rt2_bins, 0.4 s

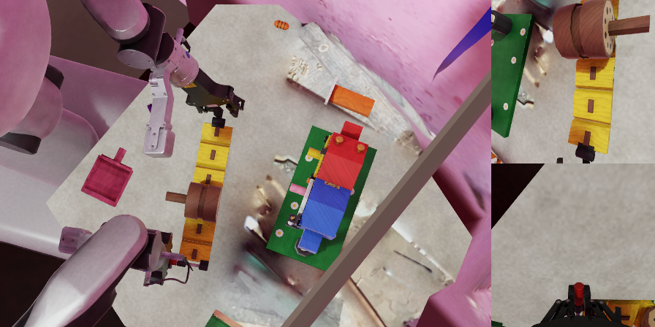R 308 -179 13, 10 1 -99, -13 99 0, 11. L 327 104 31, 52 -10 -85, -84 -20 -50, 26. Camera 459 -202 1343, -5 17 -98, 96 29 0

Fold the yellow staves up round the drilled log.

0 128 128 128 128 128 128 255 128 125 127 93 126 127 158
